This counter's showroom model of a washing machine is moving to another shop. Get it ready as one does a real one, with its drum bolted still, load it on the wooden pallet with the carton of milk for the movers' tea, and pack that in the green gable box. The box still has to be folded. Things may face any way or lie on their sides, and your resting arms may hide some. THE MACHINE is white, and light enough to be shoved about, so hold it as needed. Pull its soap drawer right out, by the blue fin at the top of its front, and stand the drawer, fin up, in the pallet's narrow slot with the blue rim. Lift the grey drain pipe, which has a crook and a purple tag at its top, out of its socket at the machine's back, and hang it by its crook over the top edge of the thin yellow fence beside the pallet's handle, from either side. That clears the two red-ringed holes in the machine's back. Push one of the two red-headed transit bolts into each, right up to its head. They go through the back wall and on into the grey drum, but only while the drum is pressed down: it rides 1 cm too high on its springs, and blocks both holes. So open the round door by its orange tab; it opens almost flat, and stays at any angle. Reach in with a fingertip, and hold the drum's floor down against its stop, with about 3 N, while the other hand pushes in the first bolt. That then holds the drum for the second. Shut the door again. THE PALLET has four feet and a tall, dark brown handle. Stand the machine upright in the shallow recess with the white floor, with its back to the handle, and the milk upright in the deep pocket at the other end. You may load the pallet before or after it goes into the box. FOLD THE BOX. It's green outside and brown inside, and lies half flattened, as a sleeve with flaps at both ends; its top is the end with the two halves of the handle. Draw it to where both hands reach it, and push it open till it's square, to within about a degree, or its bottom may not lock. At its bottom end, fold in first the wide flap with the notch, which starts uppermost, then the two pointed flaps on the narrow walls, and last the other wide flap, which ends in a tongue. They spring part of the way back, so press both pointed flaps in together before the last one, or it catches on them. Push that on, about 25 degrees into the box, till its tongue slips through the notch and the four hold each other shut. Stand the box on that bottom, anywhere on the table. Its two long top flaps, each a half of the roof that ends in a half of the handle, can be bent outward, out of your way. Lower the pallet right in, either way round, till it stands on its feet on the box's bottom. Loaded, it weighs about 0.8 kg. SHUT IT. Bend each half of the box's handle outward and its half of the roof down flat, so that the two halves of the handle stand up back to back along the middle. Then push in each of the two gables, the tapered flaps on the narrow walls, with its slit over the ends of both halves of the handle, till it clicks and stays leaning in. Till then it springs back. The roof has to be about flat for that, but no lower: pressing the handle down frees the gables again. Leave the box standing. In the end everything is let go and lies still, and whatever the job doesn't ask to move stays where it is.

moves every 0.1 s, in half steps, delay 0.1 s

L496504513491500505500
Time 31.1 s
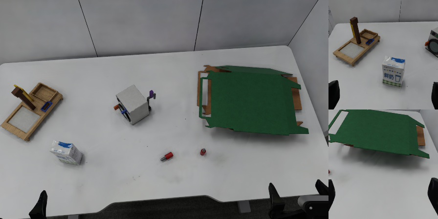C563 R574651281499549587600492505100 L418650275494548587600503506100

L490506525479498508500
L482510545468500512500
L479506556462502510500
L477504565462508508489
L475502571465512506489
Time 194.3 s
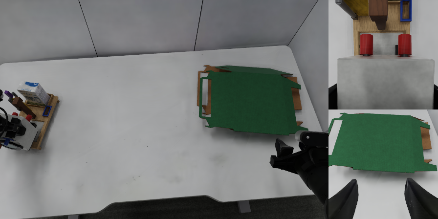C563 R573643304500563578600501499049 L383680328504598521598499483084

L496480536508496503490
L494476523508498503490
L493476517509498504490
L494476514509498504490
L493476513509498504490
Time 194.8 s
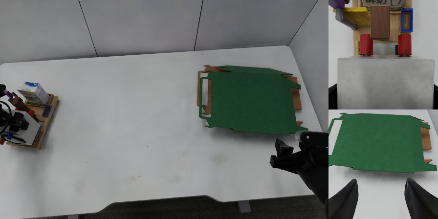C563 R573643304500563578600501499049 L383680331505598521599499483084

L493476513508498503490
L493476513508498503490
L493476513508498503490
L493476513508498503490
L492476511508498503490
L493476513508498503490
L494478510506498504490
L494478510506498504490
L494480510506498504490
L493480508506498504490
L495480507506498504490
L495480507506498504490
L495480507505498502490
L495480507505498502490
L495480507506498504490
L495482507506498504490
L495482507505498502490
L495480507505498502490
L494486514508498503490
L493488522511498504490
L493490526513500503490
L496492527513500503490
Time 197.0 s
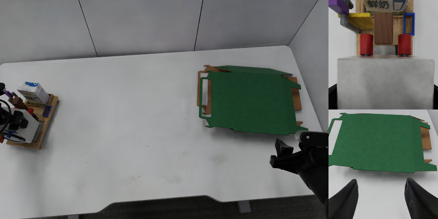C563 R573643304500563578600501499049 L382680333503597524599500484084

L497496524510500502490
L497500520510500502490
L497502517507500501490
L500498513507500501490
L500496509
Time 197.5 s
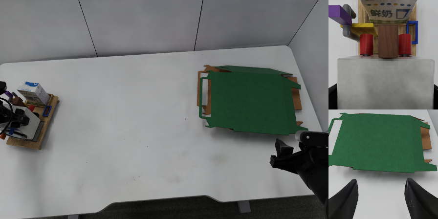C563 R573643304500563578600501499049 L382682335503596526599501483084

L499492507
L499490507
L499490507
L499490507
L499490507
L499490507
L499490507
L499492507
L498492505
L498492505
L498492505
L500498504503498501490
L503502505501498502490
L502508504
L504512503
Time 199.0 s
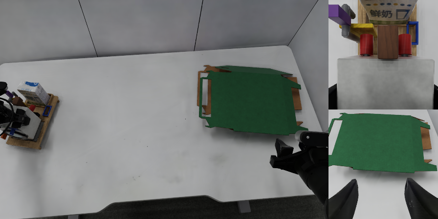C563 R573643304500563578600501499049 L382683336503596527599501483084

L502514504
L502516504
L501516502
L502516499
L504516498497500499490
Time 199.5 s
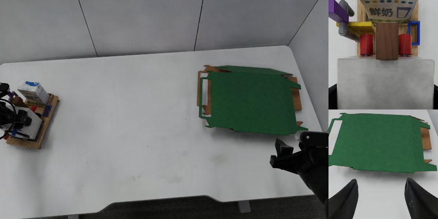C563 R573643304500563578600501499049 L382685336503596528599502484084

L504516498
L503512496
L503510496
L503510496
L503510496
L503510496
L503510496
L503510496
L503508496
L503508496
L503508496
L503508496
L503508496
L503508496
L503508496
L503508496
L501506497
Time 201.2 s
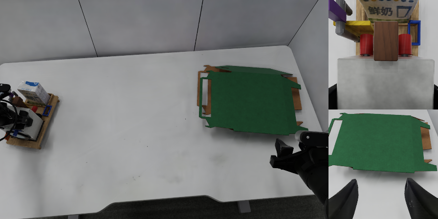C563 R573643304500563578600501499049 L383686336503596528599502484084

L502506499
L501506497
L501506497
L502506499
L501504497
L501506497
L501506497
L501504497
L501504497
L501506497497500499516
L501506497497500499516
L501504497497500499513
L501504493
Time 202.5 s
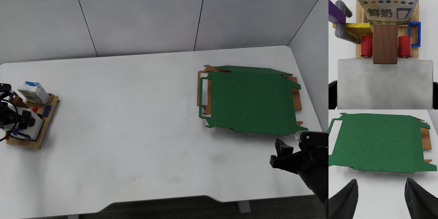C563 R573643304500563578600501499049 L383686337502596529599503484098

L501504493
L501504493
L499486485
L498466479495498498500
L508446471496496500500
L513428469498494505500
L537440472502488517500
L561460478506482526500
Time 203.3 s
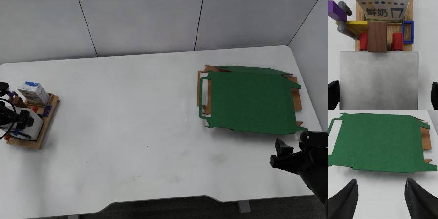C563 R573643304500563578600501499049 L385679334500596528599504486098

L579482480514482529500
L580494484524486530500
L571496486538496526489
L565494487547504521489
L551492481550516515485
